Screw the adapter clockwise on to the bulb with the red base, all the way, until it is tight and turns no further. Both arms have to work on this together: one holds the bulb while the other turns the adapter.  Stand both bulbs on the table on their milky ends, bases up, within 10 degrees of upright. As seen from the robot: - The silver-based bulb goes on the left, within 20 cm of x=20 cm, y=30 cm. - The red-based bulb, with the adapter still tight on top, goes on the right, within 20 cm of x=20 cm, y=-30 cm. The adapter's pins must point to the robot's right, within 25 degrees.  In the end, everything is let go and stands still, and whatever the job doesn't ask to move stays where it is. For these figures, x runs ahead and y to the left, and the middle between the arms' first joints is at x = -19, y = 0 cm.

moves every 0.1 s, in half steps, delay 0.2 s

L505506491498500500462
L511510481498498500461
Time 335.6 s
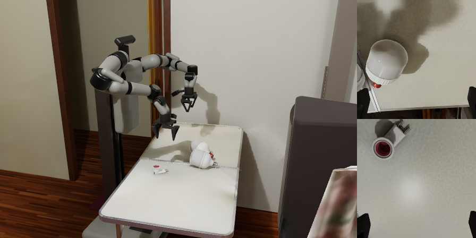C521 R483676646501600497592498461089e413588618 L518664735503600500533499595089e482604812

L509510483500498500474
L511510483500500498495e512498486
L517510480498498498500e515490484
L526504474497496495500
L525502469495498495500
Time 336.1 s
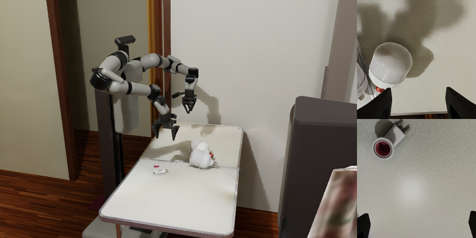C521 R483676646501600497592498461089e413588618 L518669732500600499532501595049e484607810

L514510472
L513510484500498498500e513494484
L513510482e515486484
L524500475497496495500
L527500470494496497500
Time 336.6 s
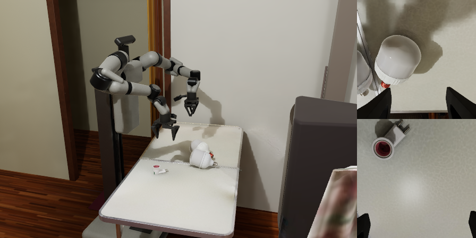C521 R483676646501600497592498461089e413588618 L521671726500600497531502595049e487610806

L517506468
L516508472498498498500e515504478
L516510472498498498500e515498478
L522502471
L520500475
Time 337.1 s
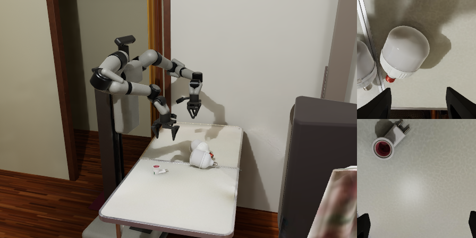C521 R483676646501600497592498461089e413588618 L525673720501600495529505596049e491611801

L516502474496498497500
L518506474
L518504472498498500500e516496476
L519502470498498500500e516490476
L523498469497498495500
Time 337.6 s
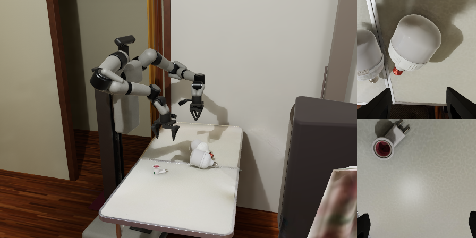C521 R483676646501600497592498461089e413588618 L528674714500600492528507596049e493613797

L521498467495498495500
L517502466494498499500
L516502472
L518500472498498498500e513494478
L520498473498498498500e514492476
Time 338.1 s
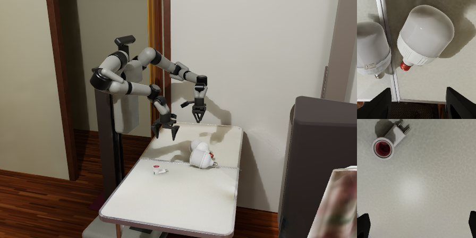C521 R483676646501600497592498461089e413588618 L532675708500599489526510596049e496614791

L519498468496498497500
L517500466496498497500
L517502466496498497500
L519502468496496499500
L521498469e510498475
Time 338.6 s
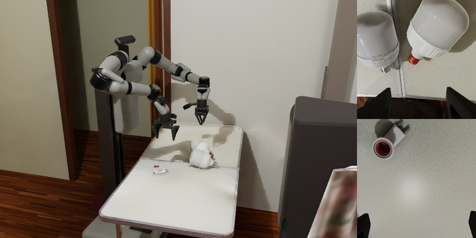C521 R483676646501600497592498461089e413588618 L535676701501599488525512596049e499615786

L518496472496498497500e509494477
L516500472
L514508472496498497500
L515512470
L513510468496498499500
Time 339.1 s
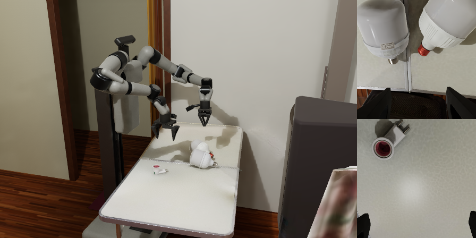C521 R483676646501600497592498461089e413588618 L540677696502599485523514596049e501616780

L515510470496498499500
L517508470494498499500
L517508470
L507506479
L505508481496500499500
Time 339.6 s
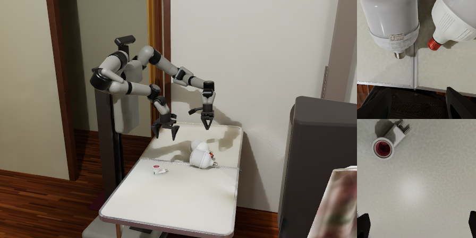C521 R483676646501600497592498461089e413588618 L543680690502599483521516597049e502619775

L509514479496498499500
L511522477496498499500
L510522475496498499500
L510520475496498499500
L512520475496498499500
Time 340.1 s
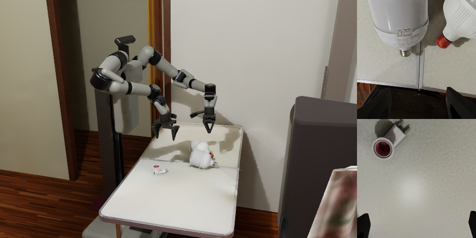C521 R483676646501600497592498461089e413588618 L545683685502598481519518596049e503622770

L510520475496500501500
L505512482
L504514484496500499500
L506518485
L506526485496498499500
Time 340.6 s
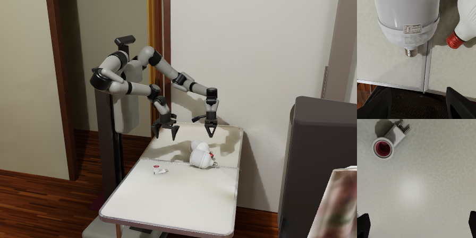C521 R483676646501600497592498461089e413588618 L547688681502598478518521596049e502625765

L504528484
L505526482
L505526482496500499500
L505522481
L504520486
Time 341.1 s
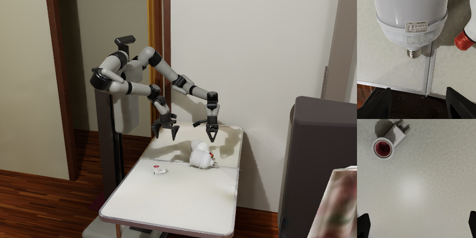C521 R483676646501600497592498461089e413588618 L549695678503597476516523596049e502628761

L502518488498500500500
L502516488
L503518490498498502500
L501516492
L501514490
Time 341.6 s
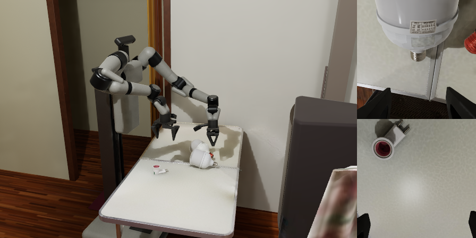C521 R483676646501600497592498461089e413588618 L550700677502597475515524596049e501630757

L501512490
L501512492
L499510492
L501510494498500500500
L501508492
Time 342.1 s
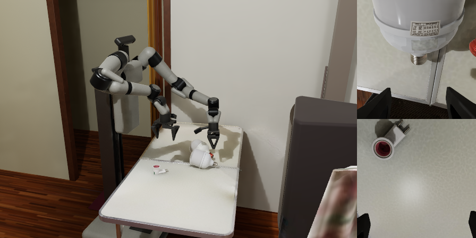C521 R483676646501600497592498461089e413588618 L550703675502597475515524596049e501630754

L501508494
L499506494
L501506494
L501508496
L501510496
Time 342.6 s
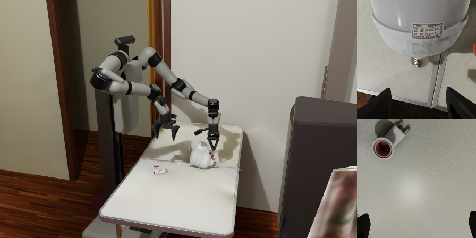C521 R483676646501600497592498461089e413588618 L551705675502597474515525596049e501631753

L499510494
L499510494498500500500
L499508494
L501508496
L500504498
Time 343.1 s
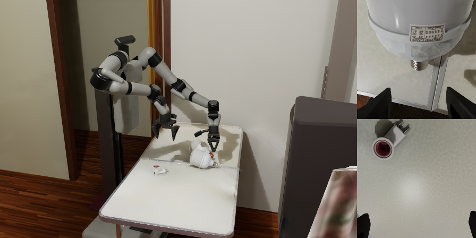C521 R483676646501600497592498461089e413588618 L550707674502596474514526596049e500631751

hold
L499498496
hold
L499508496
L499518494
L497526492
L495528491
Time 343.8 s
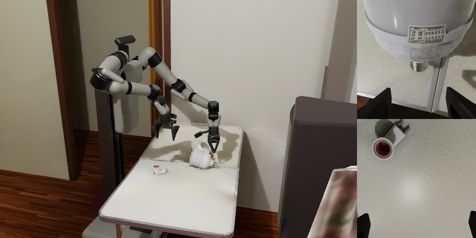C521 R483676646501600497592498461089e413588618 L551709674503596474514526596049e500632750

L496528489
L498520490
L491520491
L489522490
L491522495
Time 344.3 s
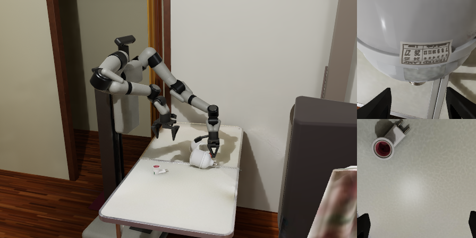C521 R483676646501600497592498461089e413588618 L550715673503596474515526595049e499633746

L484510500
L478500501
L473502508
L475512521
L472512522
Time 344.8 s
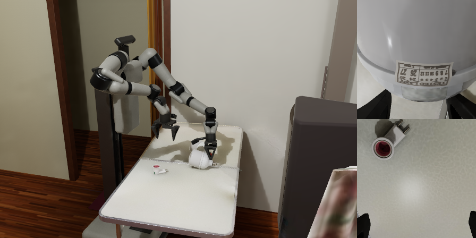C521 R483676646501600497592498461089e413588618 L545716670502596471516528595049e498636748

L471510518
L469510518
L482508515
L480510515
L476506513
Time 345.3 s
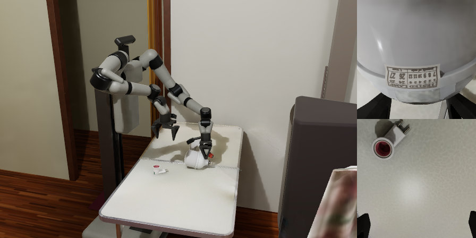C521 R483676646501600497592498461089e413588618 L538717672502596471516528595049e496640756

L467510515
L467510515
L480510515
L480510515
L474508514
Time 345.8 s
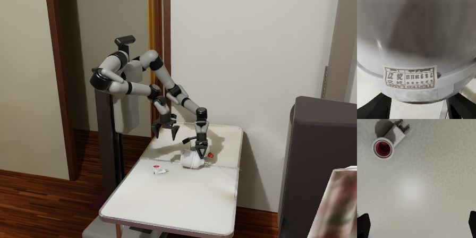C521 R483676646501600497592498461089e413588618 L533716673502596471516528595050e494642761

L463512515
L465512515
L478508515
L478508515
L474506514
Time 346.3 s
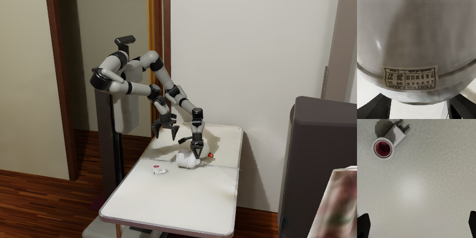C521 R483676646501600497592498461089e413588618 L527717674502596472516528595050e492643766

L466508513
L465510515
L478510513e487512516
L476510515e486512514
L472508514
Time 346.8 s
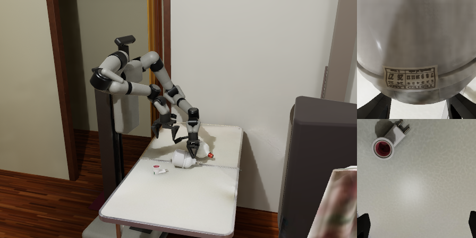C521 R483676646501600497592498461089e413588618 L521717675502596471516528595050e490645770

L472506514
L472508514
L478508513
L480508515
L478506515
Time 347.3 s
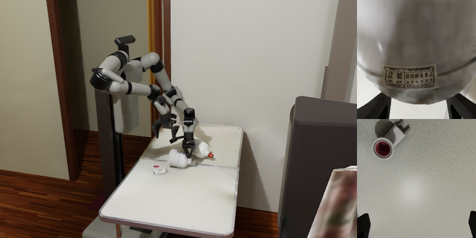C521 R483676646501600497592498461089e413588618 L514717675501596471515528595050e488647773

L472506514
L476508515
L494500511504500503500
L506494511505502507500
L513492506506502511500
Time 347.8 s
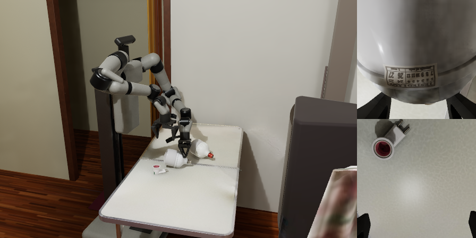C521 R483676646501600497592498461089e413588618 L509717676501596471515528595050e487647774

L523494505506502511500
L519492497504504513500
L513492496502504512500
L514492498502502510500
L510494499503502507500
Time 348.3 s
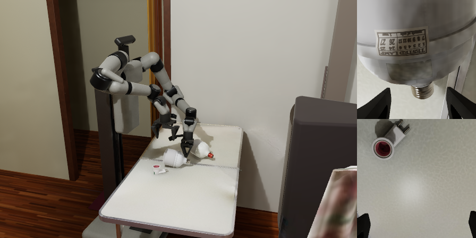C521 R483676646501600497592498461089e413588618 L512716678489596475515527595050e489645772

L508494499503502507500
L507494497503504508500
L512494498503502508500
L512494498503502508500
L510494498502504510500
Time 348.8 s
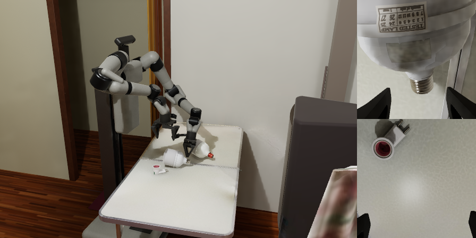C521 R483676646501600497592498461089e413588618 L514716678482596477514526595050e492643767

L510494498502504510500
L512492498503502508500
L509492495503502507500
L508494497503502507500
L508494497503504508500
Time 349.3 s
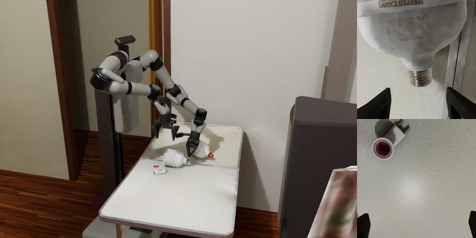C521 R483676646501600497592498461089e413588618 L516715678474594479514525596050e494642762

L510494498502504510500
L508492497501502506500
L503492494
L500496498
hold
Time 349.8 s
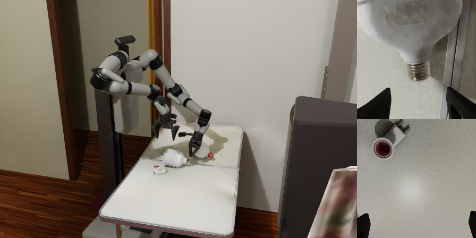C521 R483676646501600497592498461089e413588618 L518715678468593481514525596050e496640757

L500496498
L500496498
hold
hold
hold
hold
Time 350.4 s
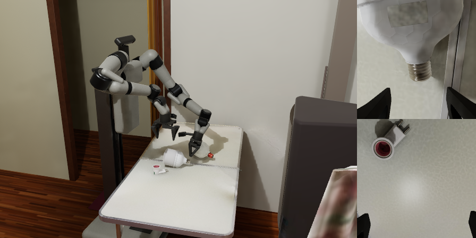C521 R483676646501600497592498461089e413588618 L518715678468593481514525596050e495640757

hold
L498506500502496500500
L494512499504492503500
L492520499504490503500
L490524501504492503500
L488522498504492503500
L492520497502492500500
L492520499502494500500
L492518501
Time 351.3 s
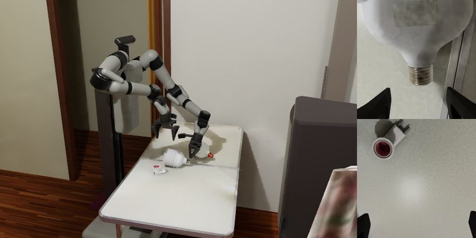C521 R483676646501600497592498461089e413588618 L517718677467593481507523597050e495642757

L494518499502496500500
L494516497
L492516497
L494518499
L494518499
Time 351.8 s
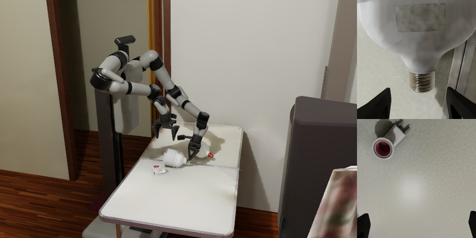C521 R483676646501600497592498461089e413588618 L516720677468593481506522597050e494643757

L494518499502496500500
L494516499
L494518499
L496516499
L496516499
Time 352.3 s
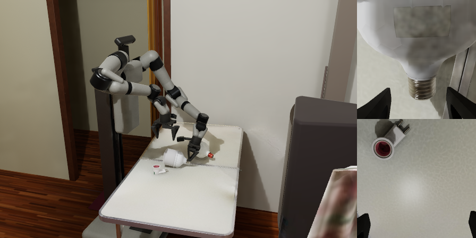C521 R483676646501600497592498461089e413588618 L515722676468593481505521598050e493644756

L496514497
L494516499
L494512499
L496510499500498500460
L498508500500498498460
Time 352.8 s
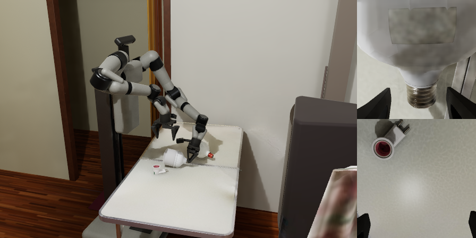C521 R483676646501600497592498461089e413588618 L515724676467593481504521598050e493644755

L498508500500500498464
L500508502500498500476
L500508502500498500476
L498506502500500500476
L500506502
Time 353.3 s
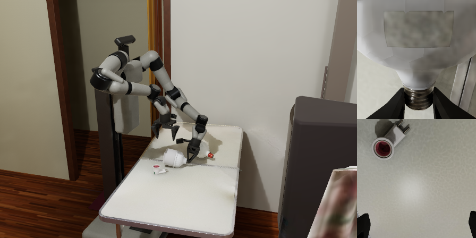C521 R483676646501600497592498461089e413588618 L515724676468593481504521598025e492644755

L500504502
hold
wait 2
L498490502502498498490
L500478502503498494490
L498478502
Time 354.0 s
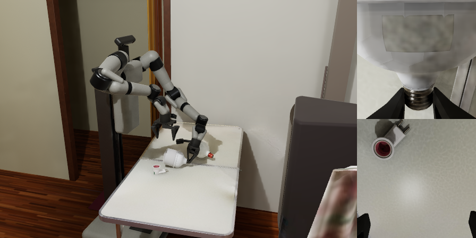C521 R483676646501600497592498461089e413588618 L515725676469593481503521598025e492644756

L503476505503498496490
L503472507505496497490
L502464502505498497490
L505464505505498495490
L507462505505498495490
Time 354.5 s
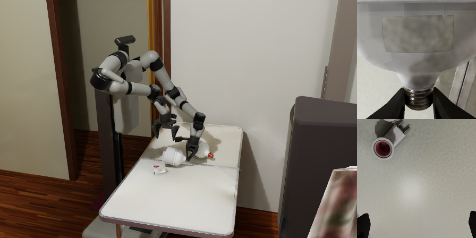C521 R483676646501600497592498461089e413588618 L513719676472594483502519598025e492644760

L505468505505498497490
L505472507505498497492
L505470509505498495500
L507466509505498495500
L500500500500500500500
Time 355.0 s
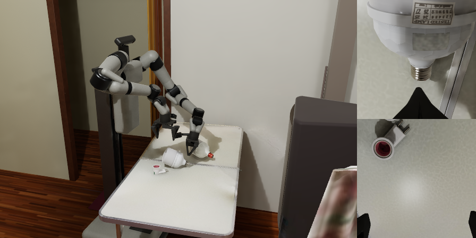C521 R483676646501600497592498461089e413588618 L515712676476596485501516599000e493642763

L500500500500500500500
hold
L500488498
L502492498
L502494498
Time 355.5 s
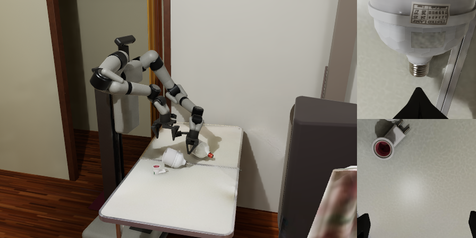C521 R483676646501600497592498461089e413588618 L515712676477596485500515599000e493642764

L502494498
L502498498502502500540
L502504498504504501540
L501508496506506503538
L497508493505506505517
L499506492506506503505
L499506494506506503500e512482475
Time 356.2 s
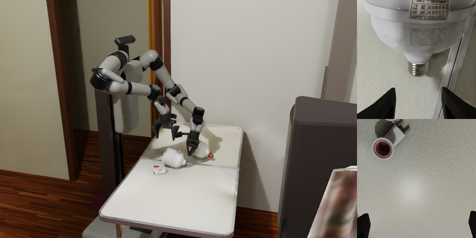C521 R483676646501600497592498461089e413588618 L515714676475596489502512599045e494641761

L501504494504506503500e513478478
L501498494
L498498488500504502500
L494504489
L495504491502504502500
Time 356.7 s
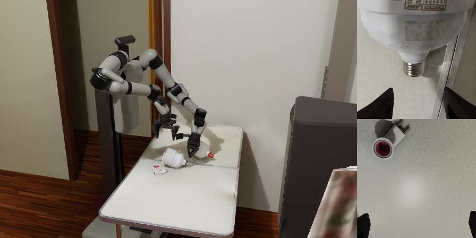C521 R483676646501600497592498461089e413588618 L516715676474596494504507600045e496638757

L497506493504506503500e507486477
L499506494504506503500e508484473
L499502490502506502500
L496498487
L498500490500504502500
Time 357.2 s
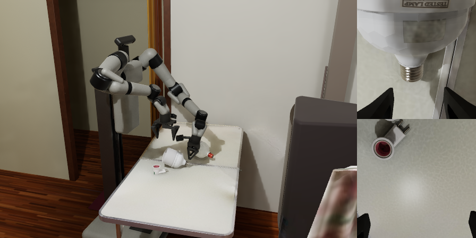C521 R483676646501600497592498461089e413588618 L516718676472596499507503600045e497637752

L499504492502504502500
L501502492
L501498492
L503496496e505488493
L504496499e505488493
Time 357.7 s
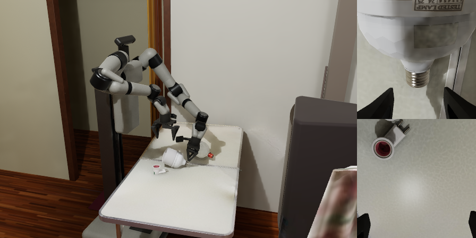C521 R483676646501600497592498461089e413588618 L515719675470595500509503600045e497637749

L501494496
L497496493
hold
hold
L499498496
hold
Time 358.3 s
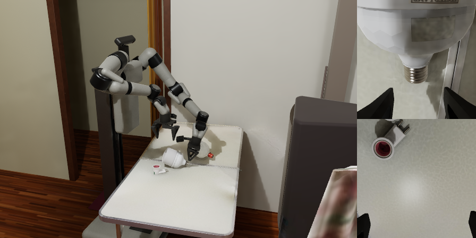C521 R483676646501600497592498461089e413588618 L516719675471596500509502600045e497635748

hold
hold
hold
L498506502
L494512499
L492518501
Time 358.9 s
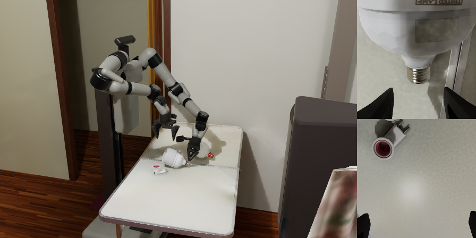C521 R483676646501600497592498461089e413588618 L516719674471596499509503600045e497636748

L494520501
L493522505
L493520505
L495516503
L496514501
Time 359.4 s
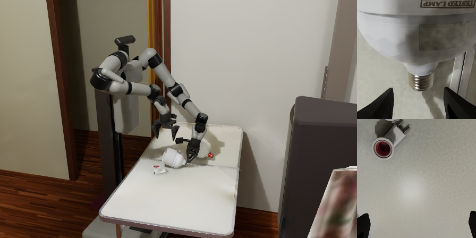C521 R483676646501600497592498461089e413588618 L514722674471596499509504600045e496636747

L496512501
L495512503
L497514504
L499516504
L497516504
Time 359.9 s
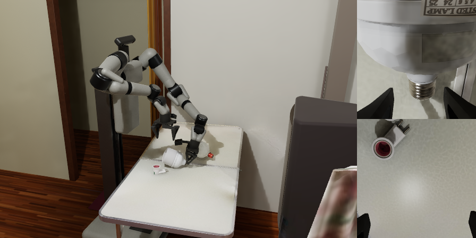C521 R483676646501600497592498461089e413588618 L513724674471596499509504600045e496637746

L496512501
L498510502
L500512502
L500512502
L498512502
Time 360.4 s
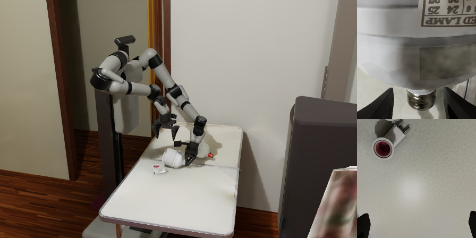C521 R483676646501600497592498461089e413588618 L512727674471596500509503599045e495638745

L500512502
L499510504502502500460
L502506502502502500460
L502502500500500498469
L502500500500500498474
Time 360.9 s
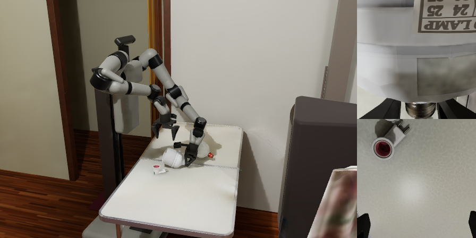C521 R483676646501600497592498461089e413588618 L512728674470595500510503599027e495639744

L503502505500500498474
L503504507502500498474
L503504505
L503504505
hold
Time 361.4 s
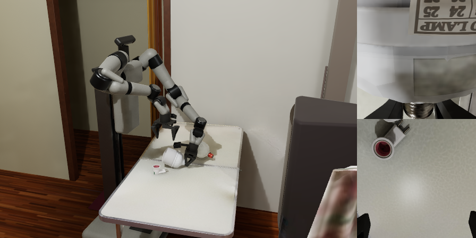C521 R483676646501600497592498461089e413588618 L512728674470596500511503599027e495639743

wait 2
L500496500
L500494502
L502486502
L500480502
L500472502
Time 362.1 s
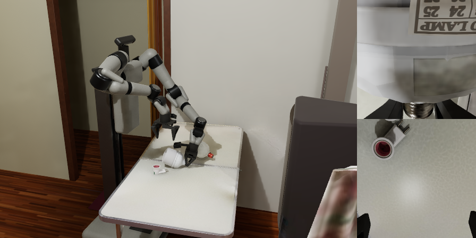C521 R483676646501600497592498461089e413588618 L512728674471596500511504599027e495638744

L504468503
L504476503
L503482505
L501484506
L502488502
